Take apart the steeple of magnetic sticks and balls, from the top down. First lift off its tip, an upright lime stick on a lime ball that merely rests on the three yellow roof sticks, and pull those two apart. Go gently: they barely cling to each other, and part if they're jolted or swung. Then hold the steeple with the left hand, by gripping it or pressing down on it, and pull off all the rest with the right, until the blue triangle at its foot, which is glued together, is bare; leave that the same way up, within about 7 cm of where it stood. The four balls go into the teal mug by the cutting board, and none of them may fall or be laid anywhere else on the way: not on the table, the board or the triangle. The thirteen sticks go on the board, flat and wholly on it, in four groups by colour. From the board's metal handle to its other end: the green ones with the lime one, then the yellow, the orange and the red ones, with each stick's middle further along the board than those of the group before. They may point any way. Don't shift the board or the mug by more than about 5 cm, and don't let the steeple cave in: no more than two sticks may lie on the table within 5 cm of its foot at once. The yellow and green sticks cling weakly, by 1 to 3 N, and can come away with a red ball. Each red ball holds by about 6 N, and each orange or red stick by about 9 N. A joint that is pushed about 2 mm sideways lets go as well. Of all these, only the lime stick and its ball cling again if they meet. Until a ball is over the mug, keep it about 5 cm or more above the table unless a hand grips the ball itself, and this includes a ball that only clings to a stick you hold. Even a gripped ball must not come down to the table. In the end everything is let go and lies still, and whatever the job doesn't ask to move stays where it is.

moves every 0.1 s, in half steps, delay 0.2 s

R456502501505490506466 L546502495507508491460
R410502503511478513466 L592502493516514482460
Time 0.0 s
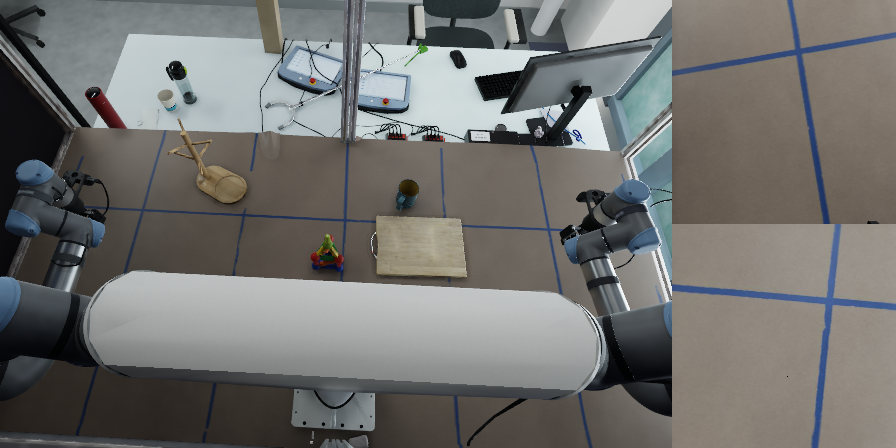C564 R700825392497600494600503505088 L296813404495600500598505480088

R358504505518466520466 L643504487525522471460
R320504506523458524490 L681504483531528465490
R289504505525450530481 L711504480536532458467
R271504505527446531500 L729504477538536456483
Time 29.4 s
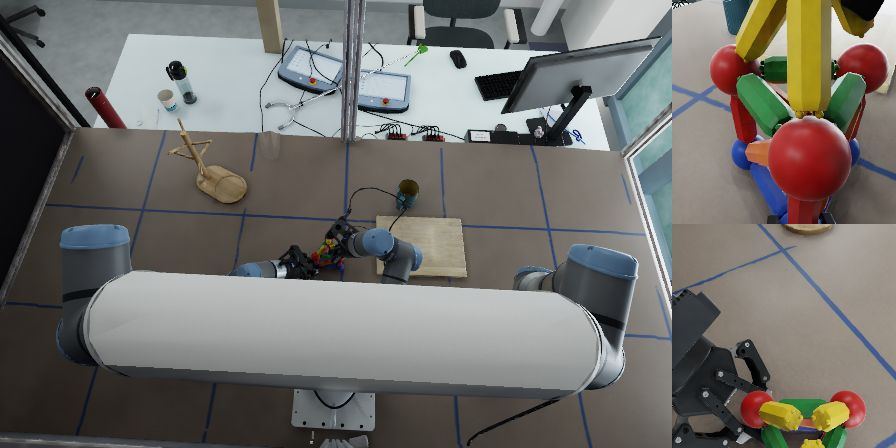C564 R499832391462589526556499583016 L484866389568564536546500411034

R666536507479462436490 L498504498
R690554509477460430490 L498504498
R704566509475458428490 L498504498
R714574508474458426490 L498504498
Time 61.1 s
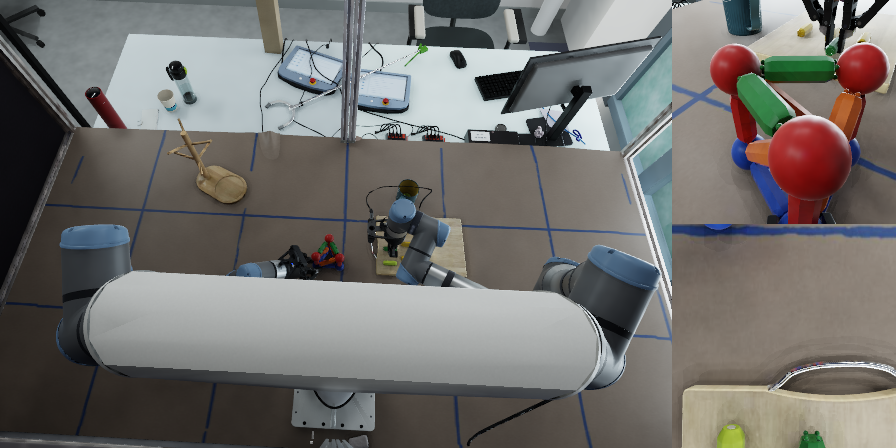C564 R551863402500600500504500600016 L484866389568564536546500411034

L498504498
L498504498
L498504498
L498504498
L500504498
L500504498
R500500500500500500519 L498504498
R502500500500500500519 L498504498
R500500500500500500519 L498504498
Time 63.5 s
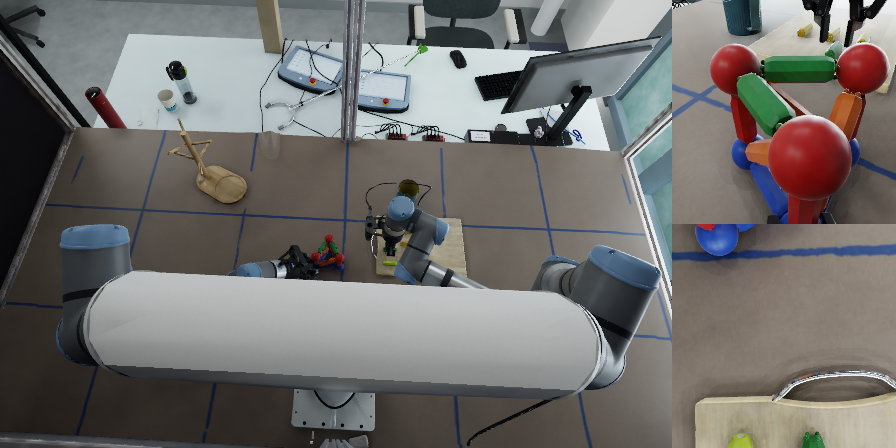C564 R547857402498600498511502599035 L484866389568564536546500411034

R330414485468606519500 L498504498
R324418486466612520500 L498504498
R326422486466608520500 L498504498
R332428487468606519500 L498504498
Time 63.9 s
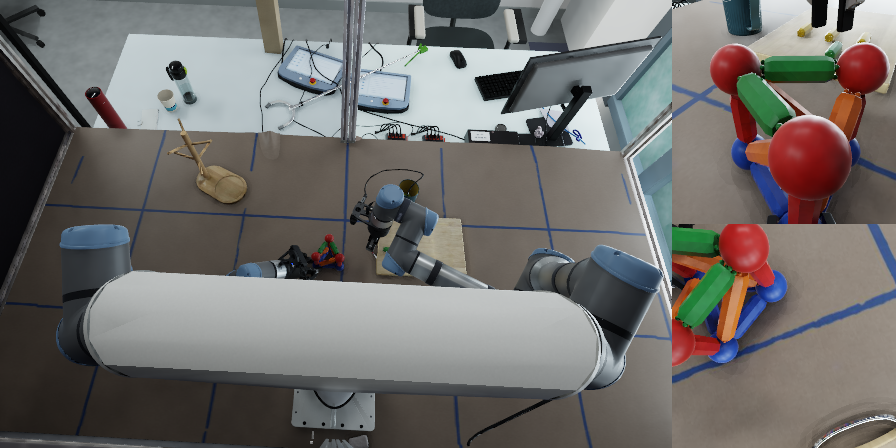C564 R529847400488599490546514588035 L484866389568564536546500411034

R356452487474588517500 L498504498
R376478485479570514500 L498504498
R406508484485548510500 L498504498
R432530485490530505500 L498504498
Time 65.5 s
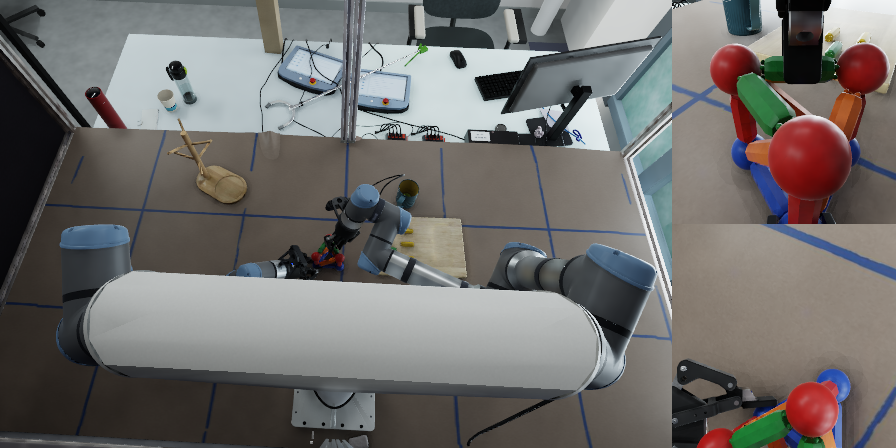C564 R498845396470594485584534542035 L484866389568564536546500411034

hold
L498504498
L498504498
L498504498
L498504498
R500498502500500500465 L498504498
R500498502500500500465 L498504498
R500498502500500502465 L498504498
L498504498
R500498502500500502480 L500504498
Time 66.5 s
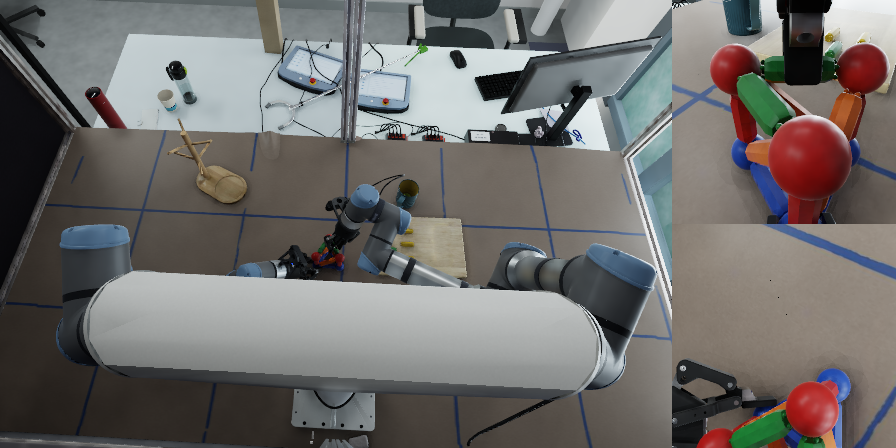C564 R498845396470594485584534542027 L484866389568564536546500411034

R500500502500500500483 L498504498
R502484502500500500483 L498504498
R502470502502500500483 L498504498
R508454503504490498490 L498504498
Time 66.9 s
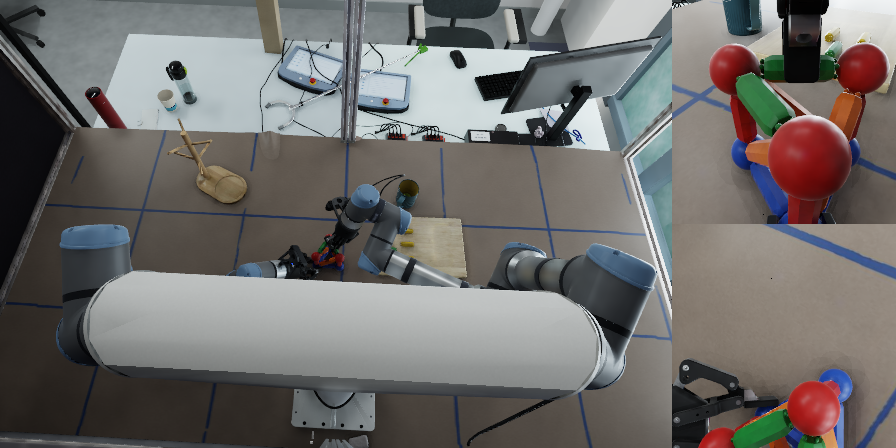C564 R498845396469594485584535543017 L484866389568564536546500411034

R517444506508480495490 L498504498
R550458517513460491490
R581472526517440488490
R623504542523422486490
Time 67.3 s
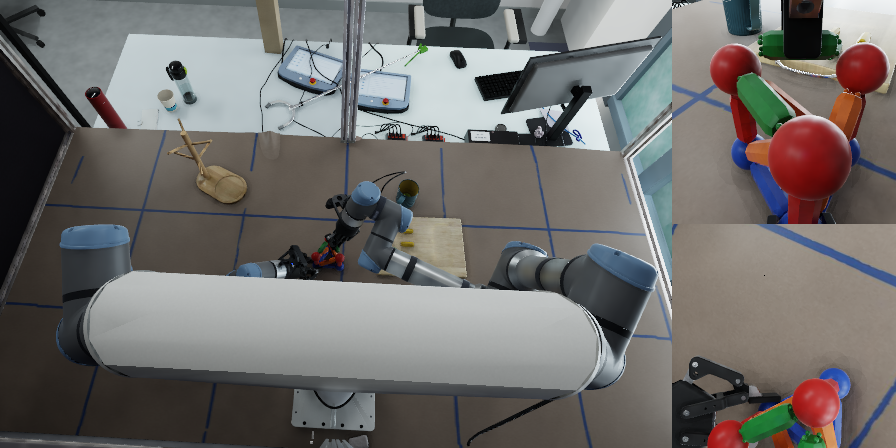C564 R499840396470594485582533546017 L484866389568564536546500411034

R658530552526410481490 L498504498
R683552560528402481490 L498504498
R698562564530396479490 L498504498
R700566566530396479490 L498504498
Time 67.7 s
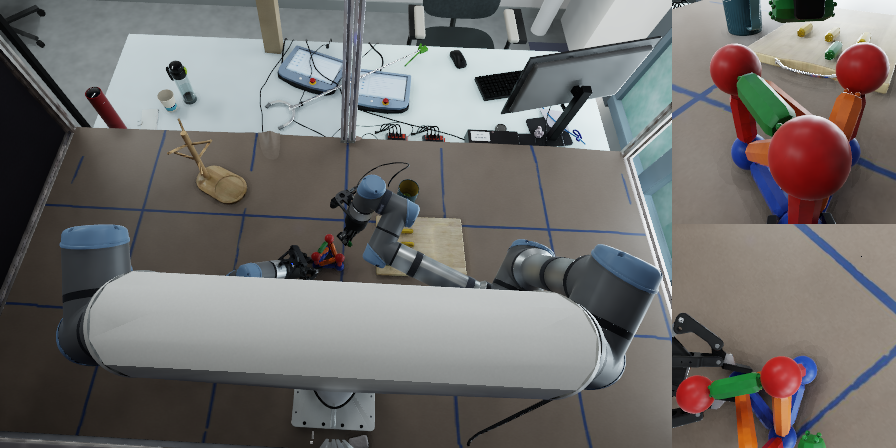C564 R511839401480597486567524571017 L484866389568564536546500411034

R698568566530398479490 L498504498
R671570557526412481490 L498504498
R646574549520426484490
R604574536515446488490 L500504498
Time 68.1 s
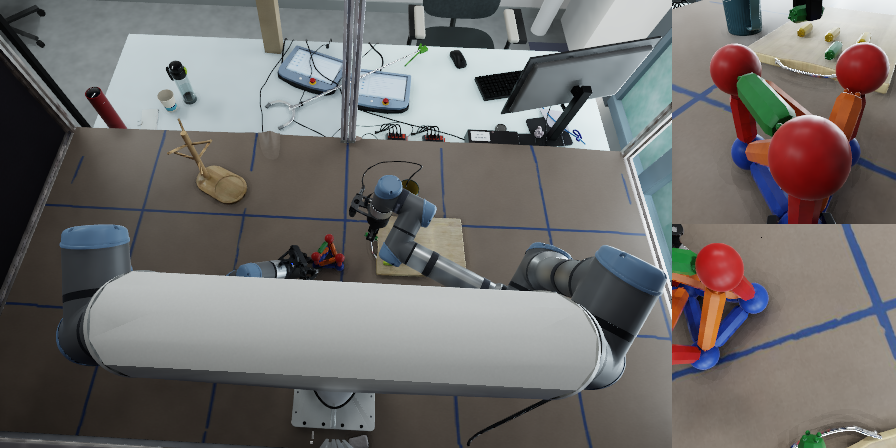C564 R535847409492599493532509594017 L484866389568564536546500411034

R573574525509464491490
R546568513505478493490 L498504498
R527560507504488496490 L498504498
R514548501502494498490 L498504498
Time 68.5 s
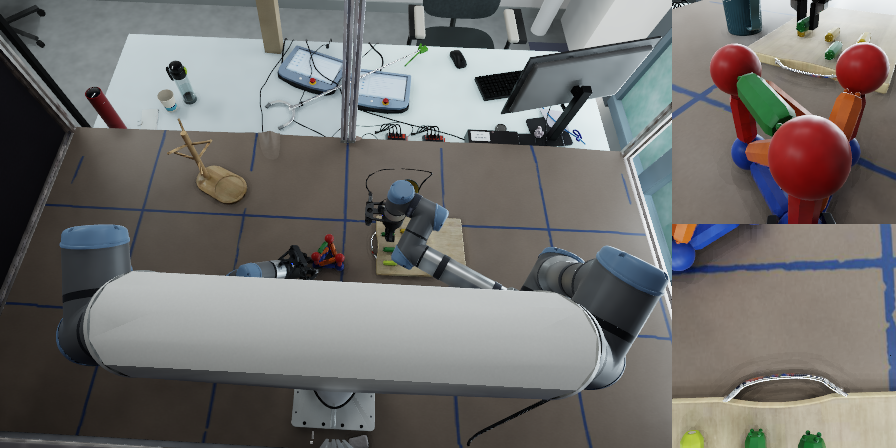C564 R549855414498600499508501600017 L484866389568564536546500411034

R506538497 L498504498
R504526496 L498504498
R502518496 L498504498
R502512496
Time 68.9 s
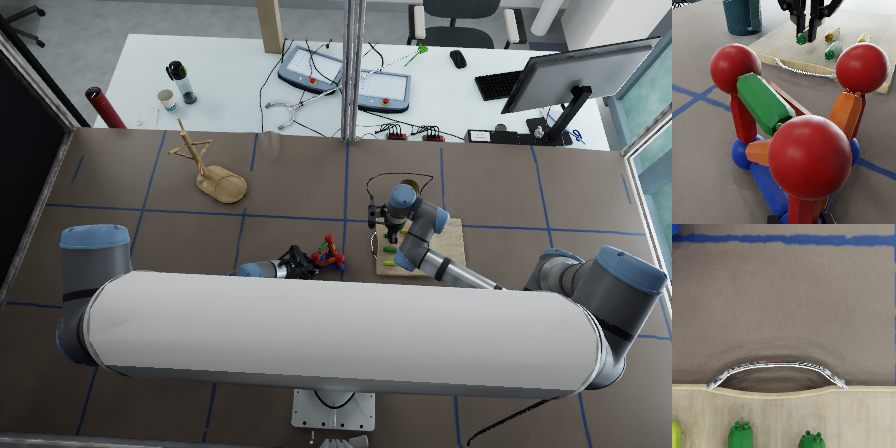C564 R551861415499600500504500600017 L484866389568564536546500411034

R502508496
R502506496 L498504498
R502506496
R500506496
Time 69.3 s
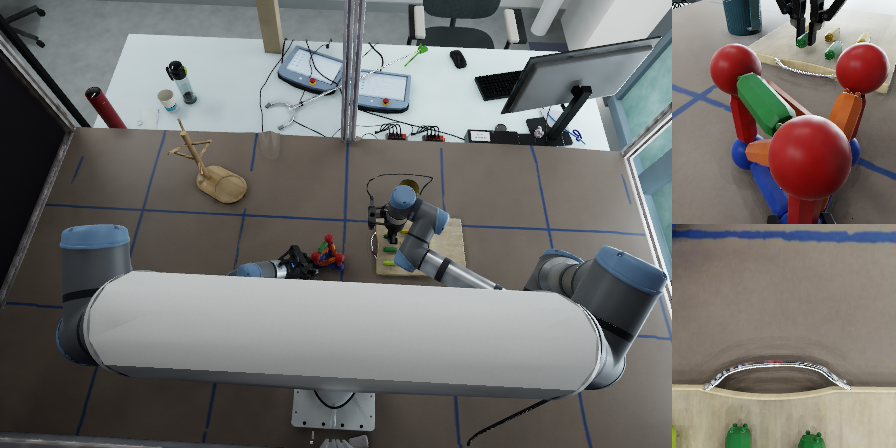C564 R551862415499600501504499600017 L484866389568564536546500411034

R500504496 L498504498
R500504498 L498504498
hold
hold
hold
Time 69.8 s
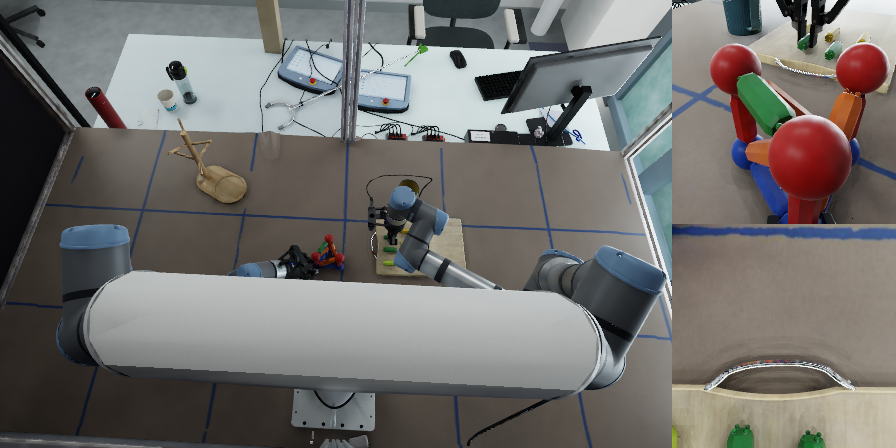C564 R551863414500600500504500600017 L484866389568564536546500411034

hold
L498504498
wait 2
R500498500500500500518
R500498500500500500518
R500498500500500500518
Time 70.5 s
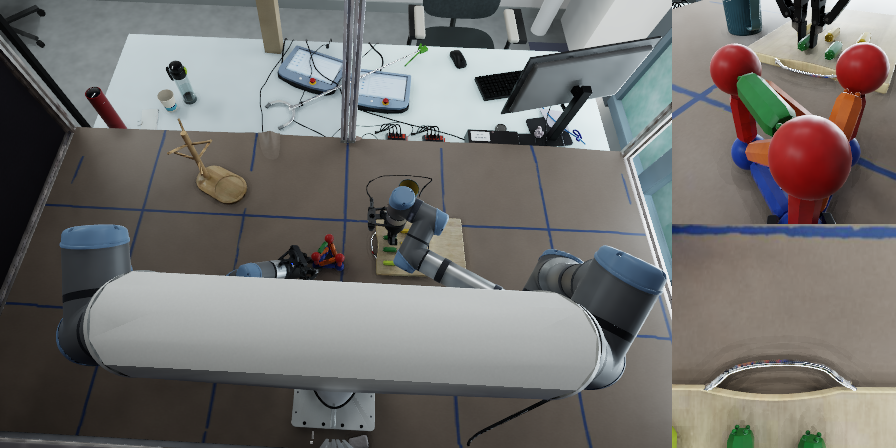C564 R551863414500600500504500600017 L484866389568564536546500411034

R500498500500500500518
R500498500500500500511 L498504498
L498504498
hold
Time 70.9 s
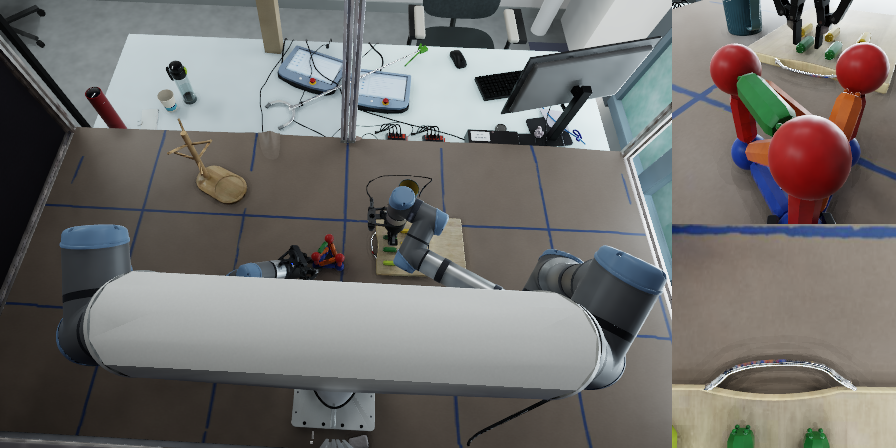C564 R551863414500600500504500600035 L484866389568564536546500411034

L498504498
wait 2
L500504498
L498504498
R481466496500492500500 L498504498
R463432490500482500500 L498504498
R419412478500462500500 L498504498
R382402468500444500500 L498504498
R343402456500426500500
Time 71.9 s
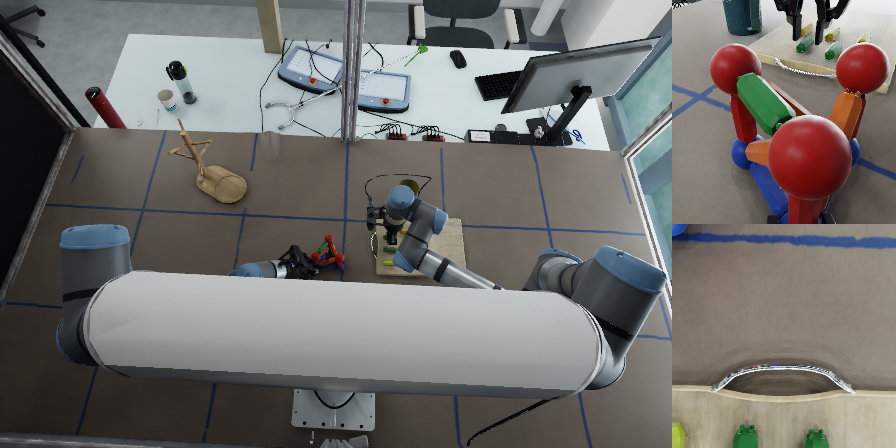C564 R549860414500600500501500600035 L484866389568564536546500411034

R313406445500414500500
R297408440500406500500
R286408435500400500500
R286410435500400500500
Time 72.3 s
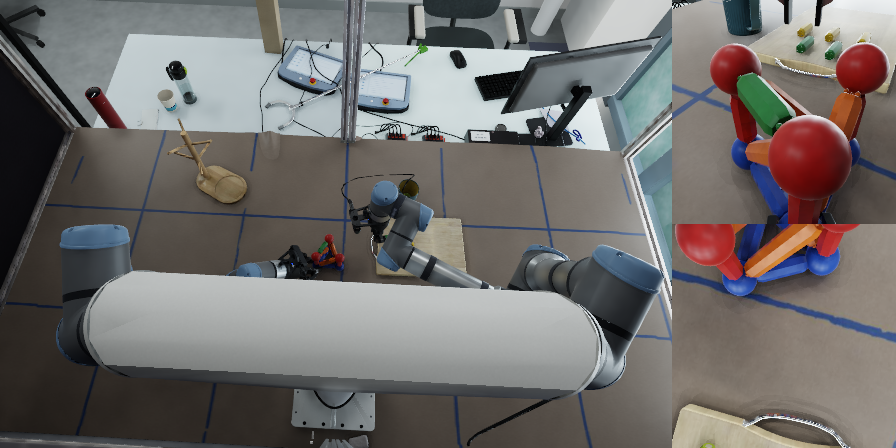C564 R533848410500600500474500596035 L484866389568564536546500411034

R288414437500400500500
R313436443500412500500
R336456448500422500500
R377496460500442500500 L498504498
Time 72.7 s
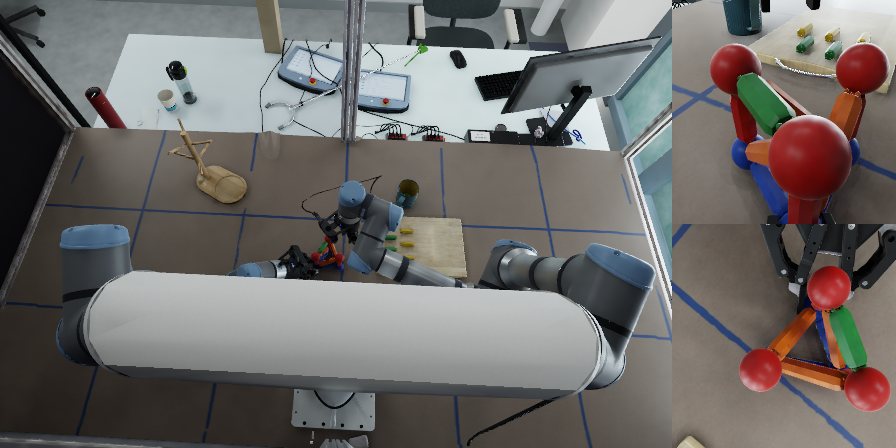C564 R508837403500600500437500578035 L484866389568564536546500411034

R411528471500458498500
R444552482500474498500
R467564487500486500500
R481564492500492500500
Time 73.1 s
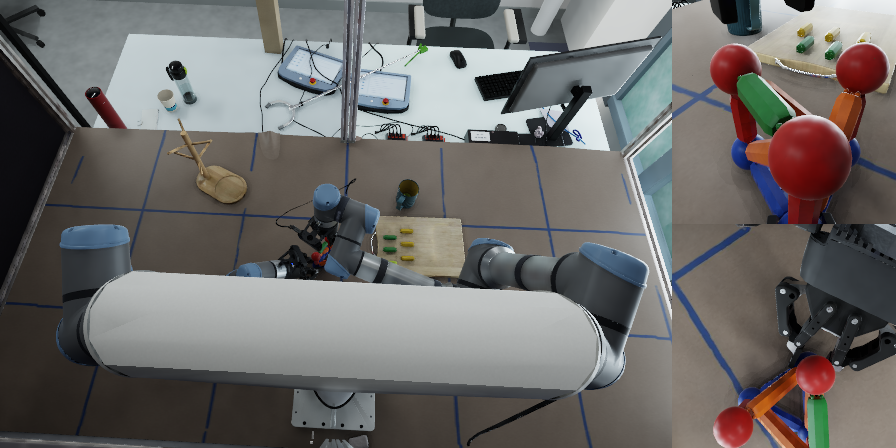C564 R491834398500600500419500558035 L484866389568564536546500411034

R489560493
R495548494
R499540494
R502528496
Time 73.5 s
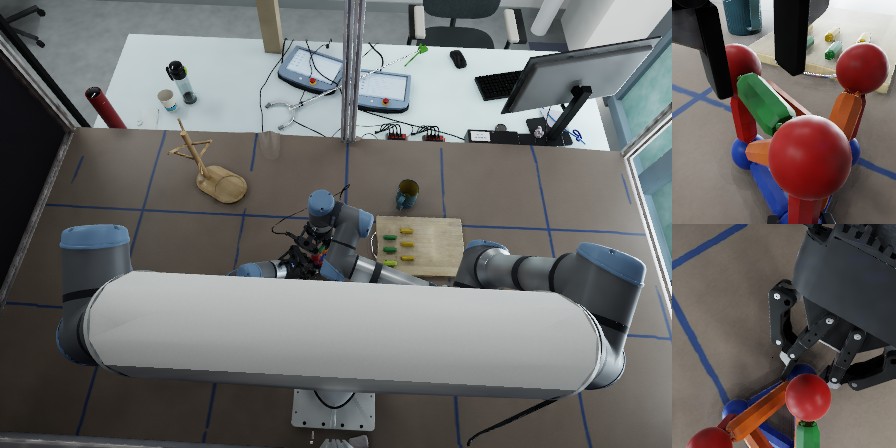C564 R488841397499600500416499555035 L484866389568564536546500411034

R502518496
R500512496
R500510496
R500508496
